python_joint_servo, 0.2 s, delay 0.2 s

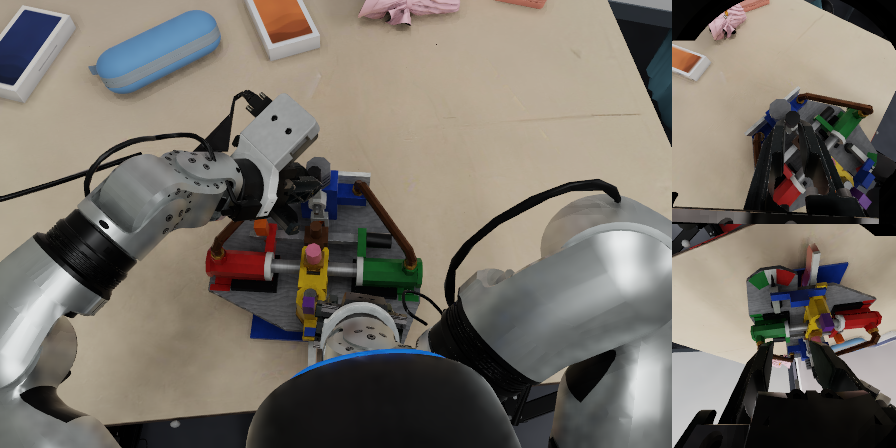R joints -143 -32 101 -50 27 54 54, 215 -19 169, 55 -7 -83, 25 97 8, 41. L joints -96 54 -69 7 -91 51 -10, 359 14 183, 40 -60 -69, -81 -58 3, 13. Camera 37 23 696, 46 -5 -89, -11 -99 0
right.servo_j([-2.504, -0.558, 1.767, -0.881, 0.479, 0.937, 0.948])
right.gripper.move(0.041)
left.servo_j([-1.680, 0.944, -1.200, 0.122, -1.588, 0.889, -0.168])
left.gripper.move(0.013)

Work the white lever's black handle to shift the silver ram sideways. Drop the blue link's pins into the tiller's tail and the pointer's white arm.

right.servo_j([-2.502, -1.168, 1.888, -0.733, 0.368, 0.278, 1.031])
left.gripper.move(0.000)
